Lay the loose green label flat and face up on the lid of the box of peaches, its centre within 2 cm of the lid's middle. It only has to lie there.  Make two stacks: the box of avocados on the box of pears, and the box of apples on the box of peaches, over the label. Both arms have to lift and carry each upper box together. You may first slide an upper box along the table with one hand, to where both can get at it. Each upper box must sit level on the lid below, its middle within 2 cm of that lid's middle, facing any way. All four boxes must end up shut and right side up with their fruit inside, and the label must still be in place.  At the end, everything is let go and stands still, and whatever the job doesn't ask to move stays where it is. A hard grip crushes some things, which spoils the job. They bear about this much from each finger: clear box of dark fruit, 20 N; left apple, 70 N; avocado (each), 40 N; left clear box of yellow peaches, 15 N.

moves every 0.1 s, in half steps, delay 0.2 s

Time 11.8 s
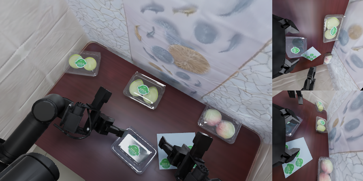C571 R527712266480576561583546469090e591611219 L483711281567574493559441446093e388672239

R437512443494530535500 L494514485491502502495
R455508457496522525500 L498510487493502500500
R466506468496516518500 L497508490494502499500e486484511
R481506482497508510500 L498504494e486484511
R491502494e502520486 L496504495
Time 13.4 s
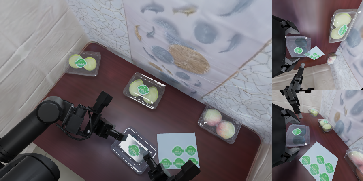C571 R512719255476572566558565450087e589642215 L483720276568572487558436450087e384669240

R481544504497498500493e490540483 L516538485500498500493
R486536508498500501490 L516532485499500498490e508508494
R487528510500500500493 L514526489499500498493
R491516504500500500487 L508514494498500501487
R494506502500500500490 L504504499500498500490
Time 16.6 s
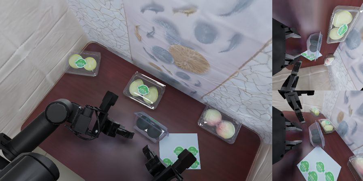C571 R511713264472576559561561450030e592635213 L489718281569572490561435455070e389673242

R549470631478478501485 L501478532500494500513
R549476631478476501490 L501484524500494500507
R539504608483480500491 L500494513
R533530588487486500500 L499498506
R517556542490494500500
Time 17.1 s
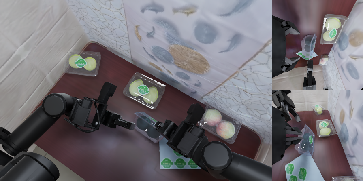C571 R519709290459585533571552452008e594620217 L490714287569572495564435458087e389672246

R509566516e483556510
R494556485e498554494
R484538475
R482514473
R483504470
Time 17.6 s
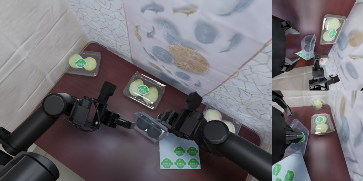C571 R520722293459587528572550452004e589626222 L489714288569572495564436458087e389672246

R480500467
R480498467e513516480
R482496466e512518479
R479498466
R478500467
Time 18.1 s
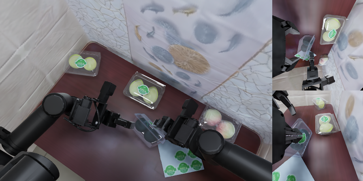C571 R515721286459587528572550452004e591628219 L489714288569572495564436458087e389672246

R480502467
R482506466
R482508466
R482512466
R483514468
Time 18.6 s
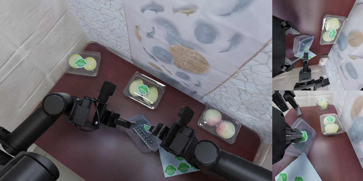C571 R511721280458586528572550452004e592630217 L489714288569572495564436458087e389672246

R489502468497500500506
R496490468497500500506
R515462474504502499526
R530438477507506500523
R541456481523516498540
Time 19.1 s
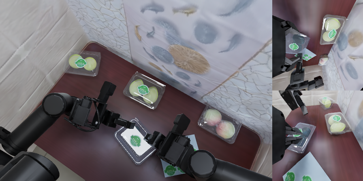C571 R510717271459586529572551452023e595631211 L489714288569572495564436458087e389672246

R544482485539524495530
R535506466535526496538
R530512467530524497524
R521514474522518499523
R516514478514514499512
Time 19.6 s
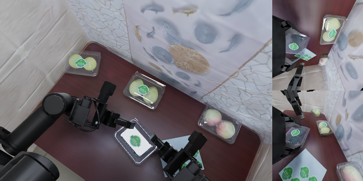C571 R519711270471573561566562457075e600633200 L489714288569572495564436458087e389672246

R508508487507508500507
R502510489e498500504
R500504497e500494507
hold
hold
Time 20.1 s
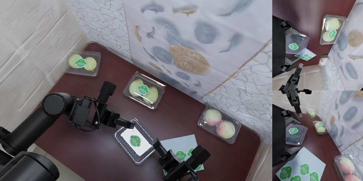C571 R521713267475569568563565458087e600639197 L489714288569572495564436458087e389672247

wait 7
R492502493500510500500 L494504499500510500500
R484506489500520500500 L489506498500518500500
R464514475497526502500 L483508500501528502500
R457516470497534502500 L480510497500536500500
R446540468497524502500 L489534496501526502500
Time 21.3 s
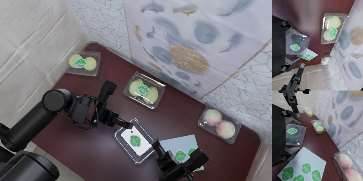C571 R520713266486569571557564449087e594646201 L487715287568572486558435450087e389671251

R441560472497510502500 L498556491501516502500e496486525
R455562484498504501491 L512556479497508500491e492486513
R464556495500500500491e464554472 L509554478500504503491
R476544505500500500487e476542468 L514542475497502500487
R484536509498502501492 L516532478497500500492
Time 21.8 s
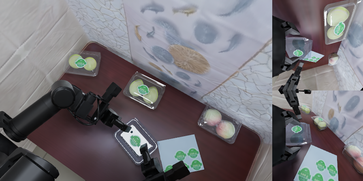C571 R508725261493569572551564443079e580663206 L487726285565573477551436442080e389669258

R492518509500502500486 L509518486500500500486
R495504504500500500489 L504506492499502498489
R498500501500500500485 L500500497499502498485
R498498501500500500490e502506483 L499502498500500500490
R500496503500500500494e502508483 L502498496500500500494
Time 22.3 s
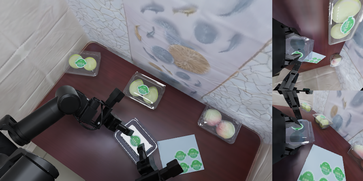C571 R506730262494570571550564442060e577668203 L489730283565572477550436442060e390670256

R498496504 L503498490e495492506
R498488504 L504490492e493492508
R498480504 L503484490
R499470508 L504474499
R501464514 L508468504
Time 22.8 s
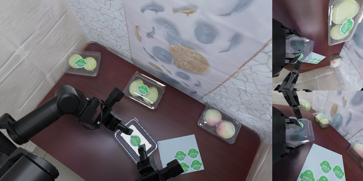C571 R507730262495571570550563440056e577668202 L488729283565573477551436442056e390669258

R504462519 L512468509
R506464521 L512470513
R502474516 L509482508
R498486511 L506492501e497490512
R498492507 L502496496e494492509
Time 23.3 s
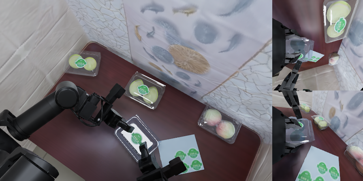C571 R508724264494571570550563441056e579665203 L490723286565573477551436442056e390669260

R498492507 L504496495
R498492507 L504496495
R498492507 L504496495
R498494504 L504498495
R498494504 L504498495
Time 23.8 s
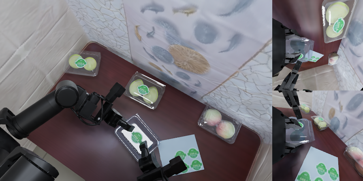C571 R508723265494571570550563441056e580664204 L490723286565573478551437442056e390668261

R498494504 L504498495
R497494502 L504498495
R495494504 L504498495
R495494504 L504498495
R497494502 L504498495
R498480521503494500500 L502484509497496500500
R501466537503490500500 L501470522497490500500
R508440567506484501500 L499450546500484497500
R510430580504480502500 L499440558500480497500
R514422602507478502500 L500440573500478500500
